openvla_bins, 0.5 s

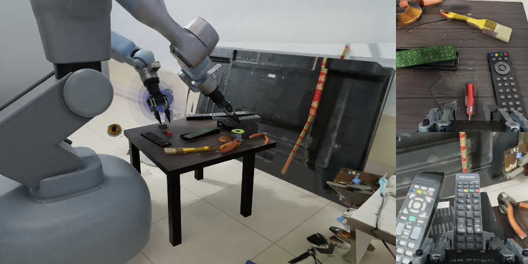R 160 -49 1295, 60 64 48, 37 32 -87, 37. L -138 -45 1299, 34 91 -22, -84 19 -51, 39. Camera 448, 0 -94 -34

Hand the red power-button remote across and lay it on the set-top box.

127 125 126 127 128 128 129 128 133 126 128 129 129 94
